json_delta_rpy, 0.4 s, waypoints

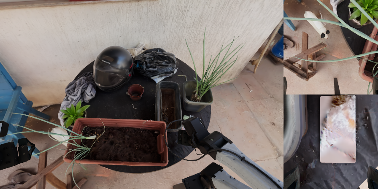R 201 -301 79, 42 -13 -90, -40 -91 -5, 78. L 274 356 310, 47 1 -88, 1 -100 -1, 98. Camera 37 -3 800, 55 -17 -82, -30 -95 0

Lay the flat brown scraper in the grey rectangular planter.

{"right": {"position": {"x": -4.2, "y": -4.6, "z": -17.2}, "rotation": {"roll": -1.7, "pitch": 2.0, "yaw": 0.0}}, "left": {"position": {"x": 0.0, "y": -0.1, "z": 0.1}}}
